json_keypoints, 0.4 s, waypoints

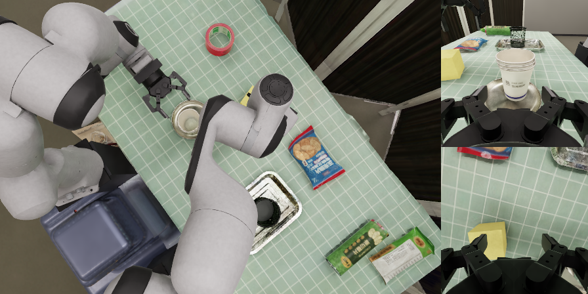R 573 61 127, -1 1 -100, -95 -32 0, 85. L 389 236 67, 14 -93 -34, -99 -14 0, 85. Camera 391 -19 1036, 5 7 -100, 84 -54 0
{"right": {"points": [573.7, 60.0, 247.2, 622.8, 77.2, 127.0, 523.3, 44.0, 127.4]}, "left": {"points": [373.1, 347.6, 107.4, 337.6, 228.3, 66.6, 441.4, 243.5, 66.8]}}

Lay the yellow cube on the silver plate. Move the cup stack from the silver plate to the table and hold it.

{"right": {"points": [623.7, 123.6, 214.3, 671.6, 142.5, 93.9, 574.3, 103.4, 94.7]}, "left": {"points": [372.9, 347.7, 107.2, 337.4, 228.4, 66.4, 441.2, 243.6, 66.5]}}
